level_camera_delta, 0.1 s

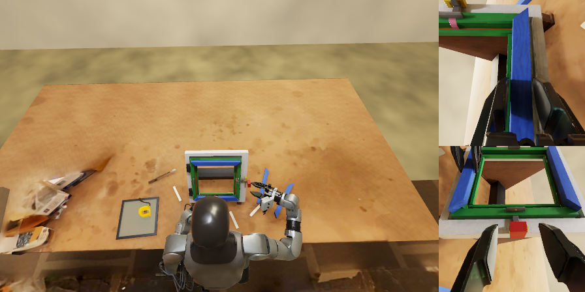R 156 857 331, -86 26 45, 0 -87 50, 44. L -13 967 312, 73 36 58, -1 85 -52, 26. Camera 1034, 0 84 55, 100 0 0

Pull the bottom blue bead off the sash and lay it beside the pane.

R500500500500500500501 L500500500500500500474
